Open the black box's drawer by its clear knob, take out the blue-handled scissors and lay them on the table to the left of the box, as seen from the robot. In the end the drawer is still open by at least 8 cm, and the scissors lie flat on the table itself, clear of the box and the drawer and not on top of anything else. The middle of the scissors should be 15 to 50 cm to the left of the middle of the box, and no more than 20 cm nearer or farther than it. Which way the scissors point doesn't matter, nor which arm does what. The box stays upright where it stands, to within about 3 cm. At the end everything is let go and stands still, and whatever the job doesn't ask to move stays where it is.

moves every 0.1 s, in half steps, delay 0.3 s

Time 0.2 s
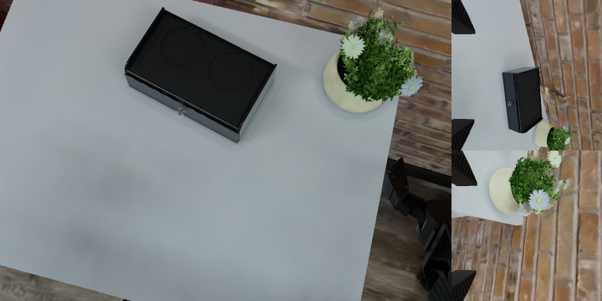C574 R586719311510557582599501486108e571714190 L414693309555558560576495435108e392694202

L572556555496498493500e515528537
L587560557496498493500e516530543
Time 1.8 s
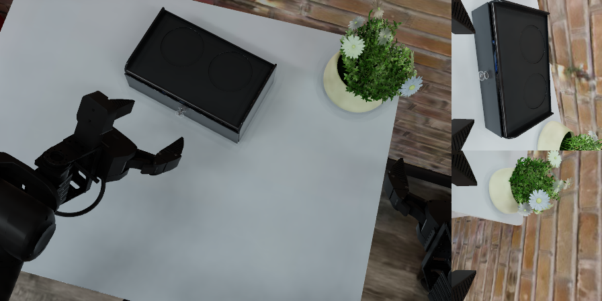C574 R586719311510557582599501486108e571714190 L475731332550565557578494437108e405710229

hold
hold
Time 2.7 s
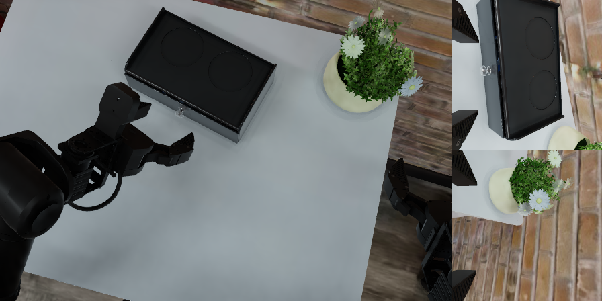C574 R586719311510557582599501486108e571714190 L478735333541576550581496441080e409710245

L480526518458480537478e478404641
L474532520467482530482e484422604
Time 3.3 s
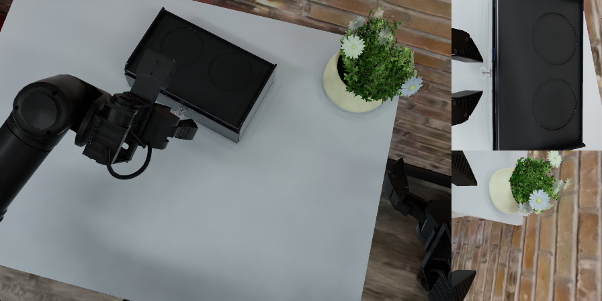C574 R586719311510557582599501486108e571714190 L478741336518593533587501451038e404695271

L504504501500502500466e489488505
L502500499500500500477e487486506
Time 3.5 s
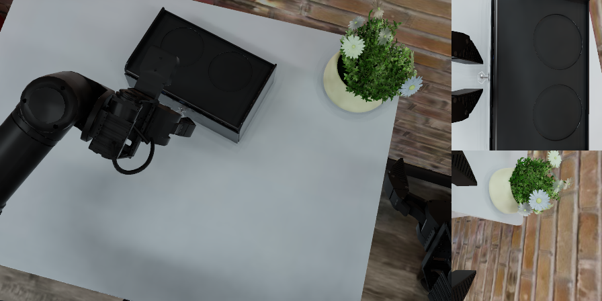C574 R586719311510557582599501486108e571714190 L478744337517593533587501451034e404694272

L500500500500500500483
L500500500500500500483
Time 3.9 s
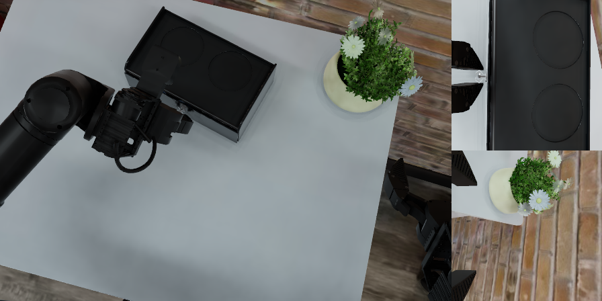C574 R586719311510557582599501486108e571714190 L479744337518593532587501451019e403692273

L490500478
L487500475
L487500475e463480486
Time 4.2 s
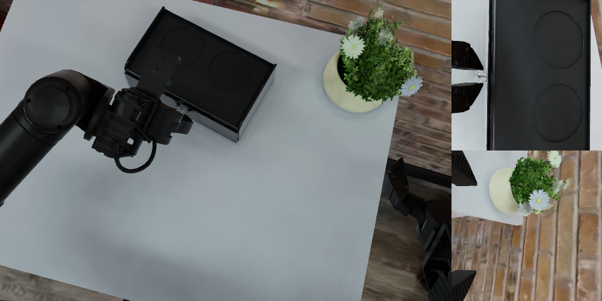C574 R586719311510557582599501486108e571714190 L479744337518593532587501451019e403692272

L486500473e461476486
L486500471
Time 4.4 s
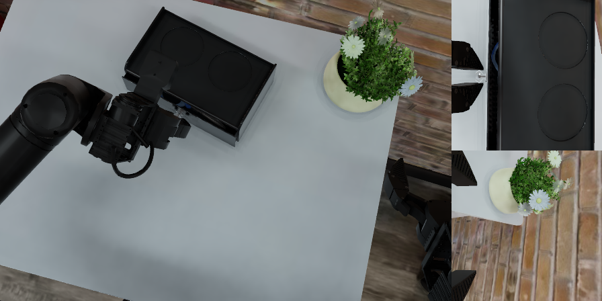C574 R586719311510557582599501486108e571714190 L477744334517593533587501451019e400691271

L487500470
L490500478
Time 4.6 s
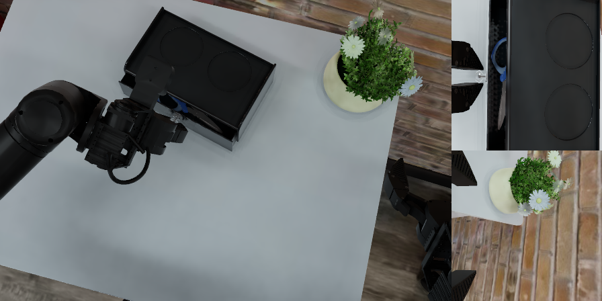C574 R586719311510557582599501486108e571714190 L475744332517593533587501451019e397690269

L490500478
L489500474
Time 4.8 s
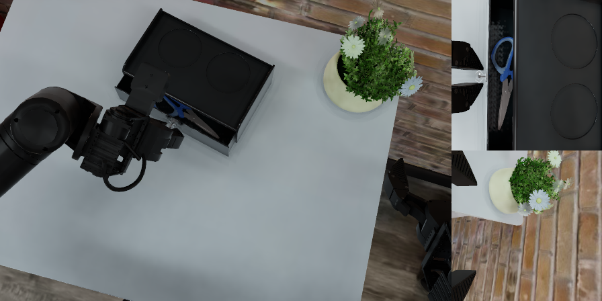C574 R586719311510557582599501486108e571714190 L474744330517593533587501451019e395689268

L488500472
L488500472
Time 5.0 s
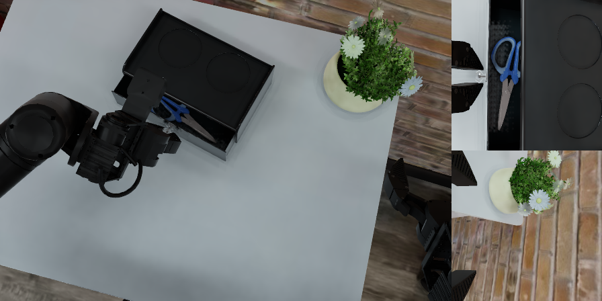C574 R586719311510557582599501486108e571714190 L473744327517593533587501451019e392688266

L490500478
L490500478
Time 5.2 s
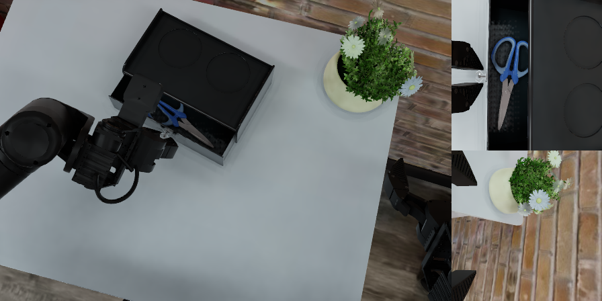C574 R586719311510557582599501486108e571714190 L472744325517593533587501451019e391687264

L489500474
L488500472
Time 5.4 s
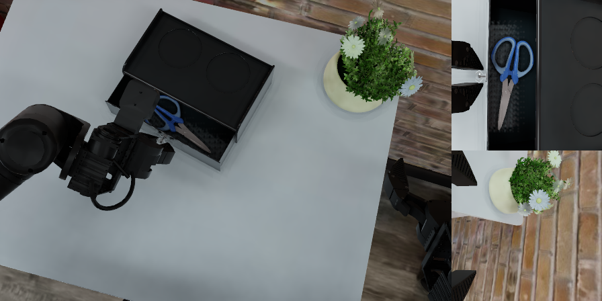C574 R586719311510557582599501486108e571714190 L471744323517593533587501451019e389687262

L488500472
L492500477
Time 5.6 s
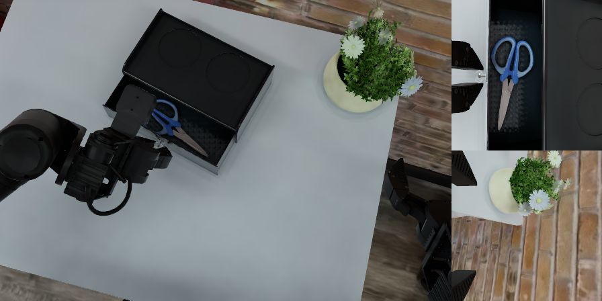C574 R586719311510557582599501486108e571714190 L469744320517593533587501451019e387685260

L490500478
L489500474
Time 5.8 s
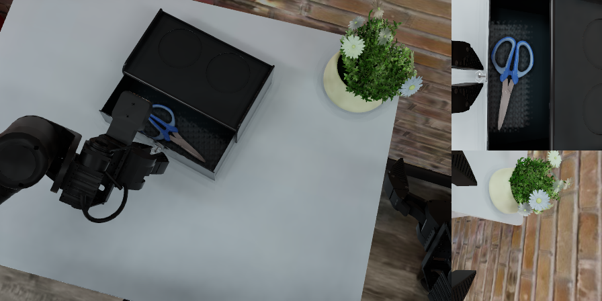C574 R586719311510557582599501486108e571714190 L468744318517593533587501451019e385684258

L488500472
L493500483499500498514
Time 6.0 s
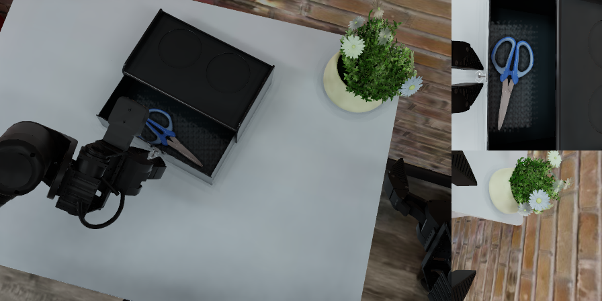C574 R586719311510557582599501486108e571714190 L467744316517593533587501451019e384684257

L498500494499500498510
L501500498500500500508
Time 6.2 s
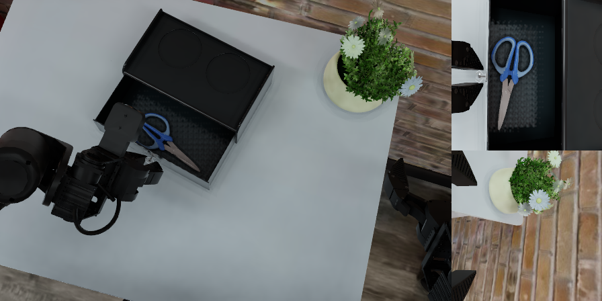C574 R586719311510557582599501486108e571714190 L465744313517593533587501451019e382682254

hold
hold
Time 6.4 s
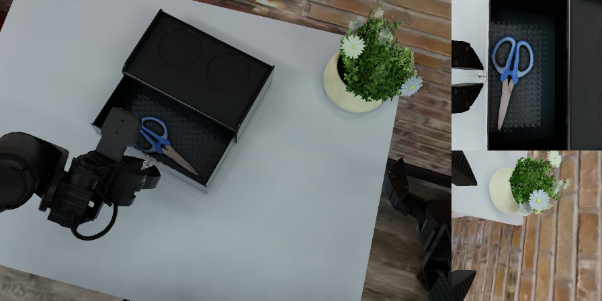C574 R586719311510557582599501486108e571714190 L465744312518593533587500451022e381682253

hold
hold
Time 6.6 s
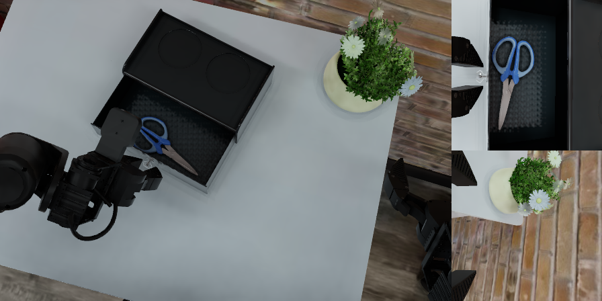C574 R586719311510557582599501486108e571714190 L465744312517593533587501451027e381682253

L500486500
L500476500
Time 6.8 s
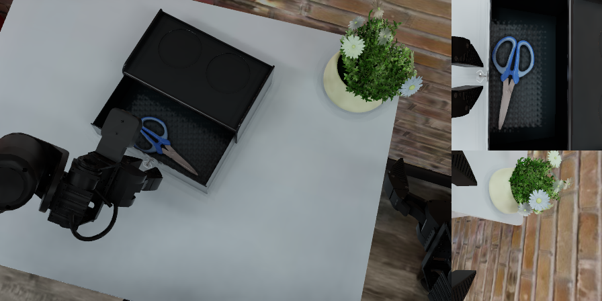C574 R586719311510557582599501486108e571714190 L465744312517593533587501451027e381682253

L499478504
L499478502
L498472501
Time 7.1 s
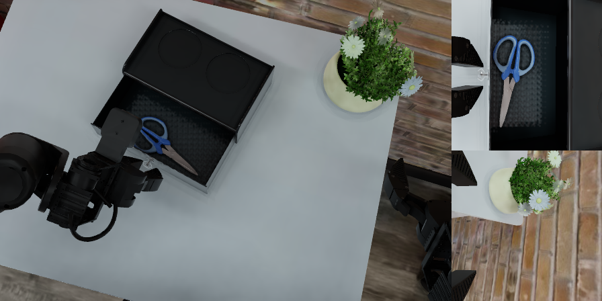C574 R586719311510557582599501486108e571714190 L465743312518593532587500451027e381681254

L499468502
L499468504
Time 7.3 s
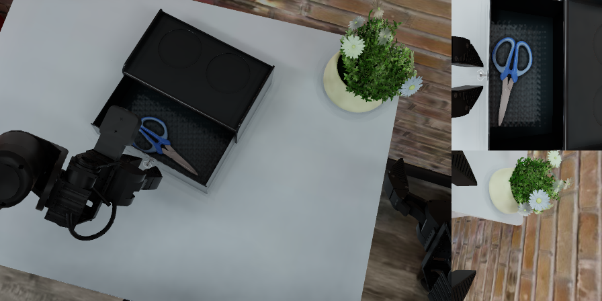C574 R586719311510557582599501486108e571714190 L465741312518593532587500451027e380680254

L499478504
L499478502e492474508
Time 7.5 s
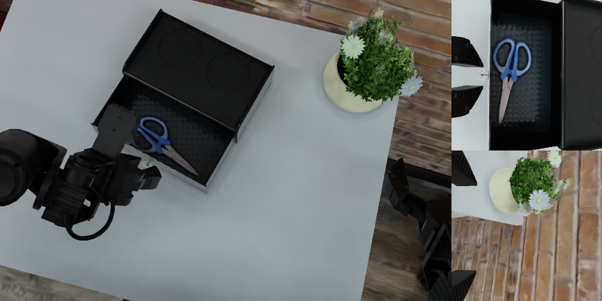C574 R586719311510557582599501486108e571714190 L465738312518593532587500451027e379678255

L498474501e488468510
L498480501
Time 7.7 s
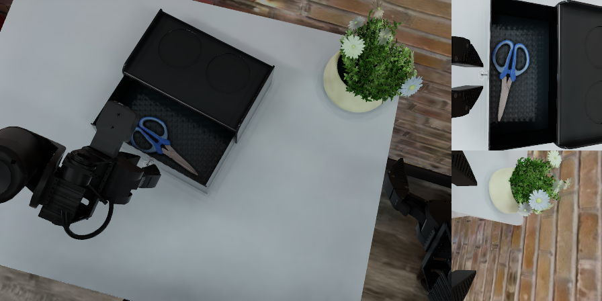C574 R586719311510557582599501486108e571714190 L465735312518593532587500451027e379676256

L499490502
L501496502
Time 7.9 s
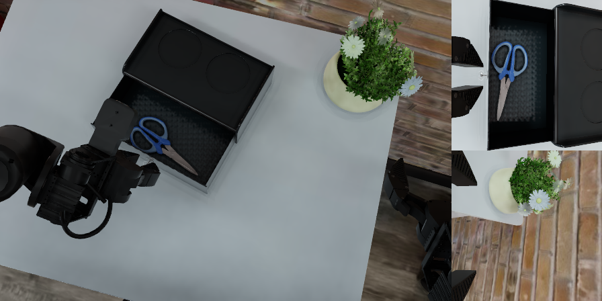C574 R586719311510557582599501486108e571714190 L465733312518593532587500451027e378674257

hold
hold
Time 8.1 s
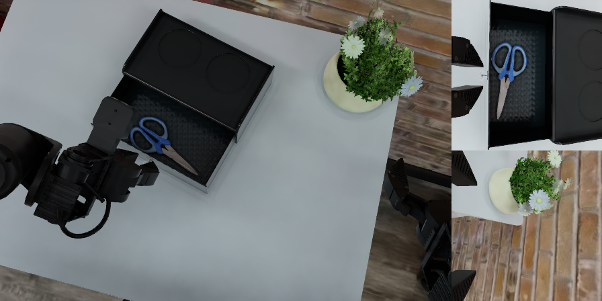C574 R586719311510557582599501486108e571714190 L465731312518593532587500451027e378672257

hold
hold
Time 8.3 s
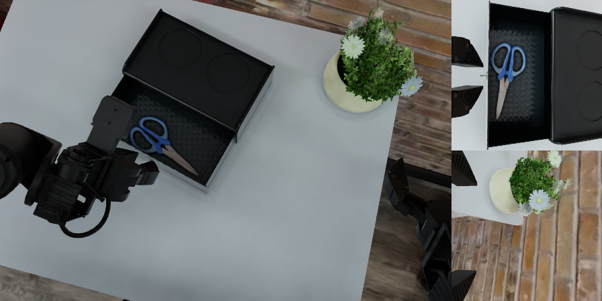C574 R586719311510557582599501486108e571714190 L465731312518593533587501451027e378672258

L500498506498486501500
L504494513497474503500
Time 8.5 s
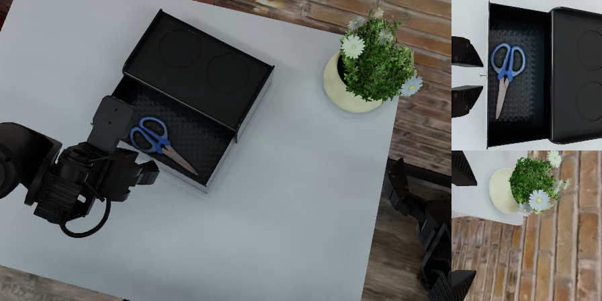C574 R586719311510557582599501486108e571714190 L465731312518593533587501451027e378672258

L509494516497466503500
L511492518496464501500e518508526
L513494517494464502500e521510529
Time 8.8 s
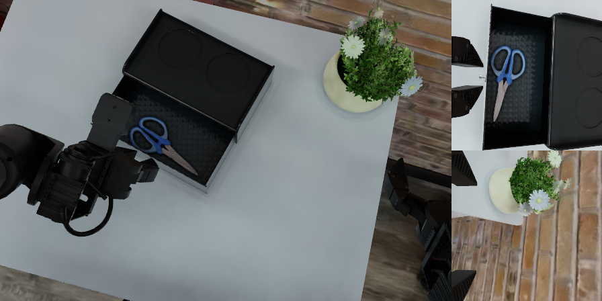C574 R586719311510557582599501486108e571714190 L464731313514593533591501458027e378673258

L507494519497464503500
L513496517496464501500
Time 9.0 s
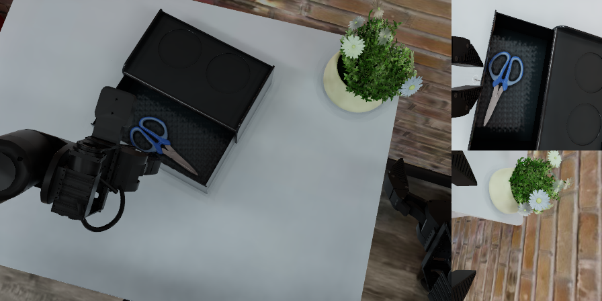C574 R586719311510557582599501486108e571714190 L466730315508594533596501474027e381675261

L511496518497464503500e513430569
L506496521497464505500e523424573
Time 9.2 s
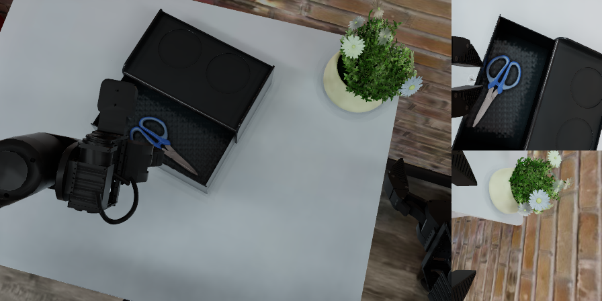C574 R586719311510557582599501486108e571714190 L466729318502595532599502487027e382674265

L507496523495460505500e533426574
L505496526495458505500e545424577
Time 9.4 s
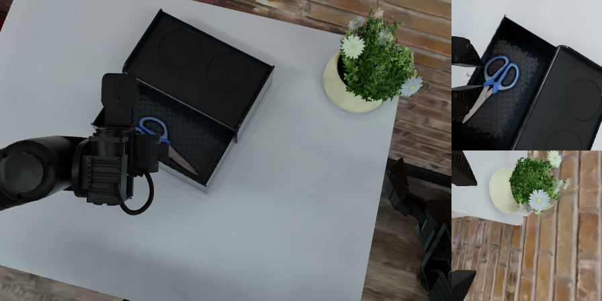C574 R586719311510557582599501486108e571714190 L467729319497595531600503500027e384670271

L504496528498456507500e555426576
L500496531498456509500e561430570
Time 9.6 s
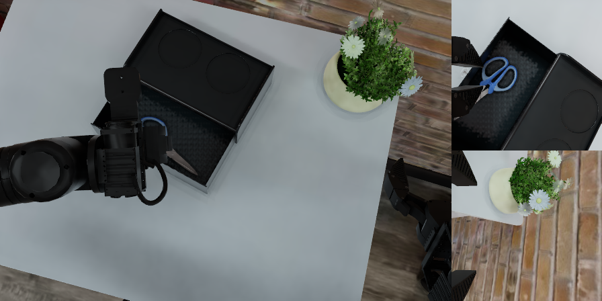C574 R586719311510557582599501486108e571714190 L468729321493596528599503513027e387664277

L502496529498462507500
L503500526499464504500
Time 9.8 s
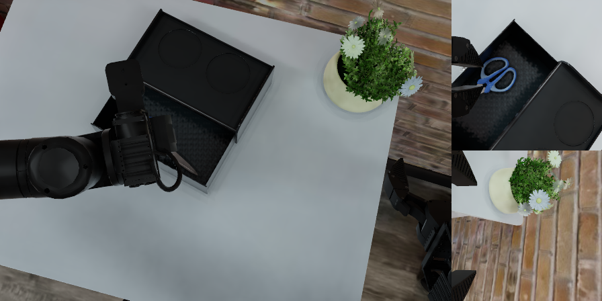C574 R586719311510557582599501486108e571714190 L469729323487596524596505529027e392657284

L504504522497462505500
L503510518497464505500
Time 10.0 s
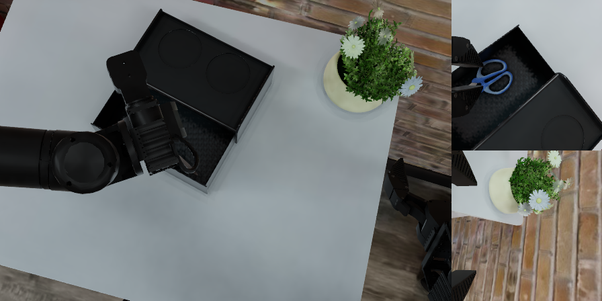C574 R586719311510557582599501486108e571714190 L469729324483596521592508539027e397653289

L501512518499470504500
L498512509499482502500
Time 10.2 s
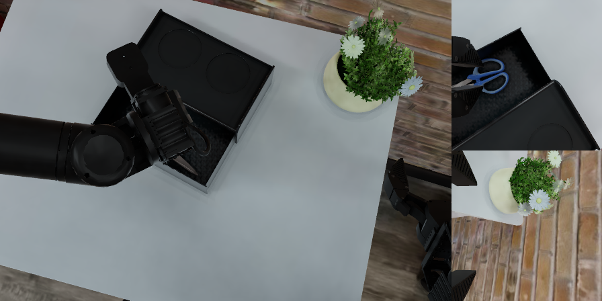C574 R586719311510557582599501486108e571714190 L469729327479596518585509551027e402650293

L497512505498488501500
L496516501498488501500e522482510
